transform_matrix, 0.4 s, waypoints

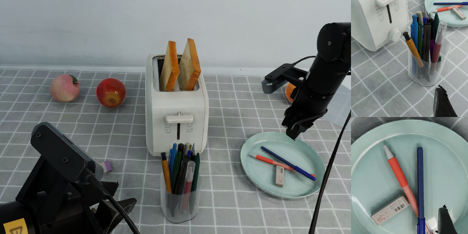R 459 -247 92, 11 0 -99, 64 -77 7, 25. L 226 92 192, 62 -55 -56, -67 -74 -1, 28. Camera 16 29 525, 74 -3 -67, -1 -100 3
right matrix: 0.761 0.640 0.106 0.459 0.643 -0.766 0.000 -0.247 0.081 0.069 -0.994 0.092; gripper: 0.025
left matrix: 0.410 -0.672 0.616 0.226 -0.385 -0.740 -0.551 0.092 0.826 -0.011 -0.563 0.192; gripper: 0.028

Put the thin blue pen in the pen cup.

right matrix: 0.763 0.640 0.094 0.461 0.643 -0.766 0.000 -0.234 0.072 0.060 -0.996 0.078; gripper: 0.019
left matrix: 0.410 -0.672 0.616 0.226 -0.386 -0.740 -0.550 0.092 0.826 -0.012 -0.563 0.192
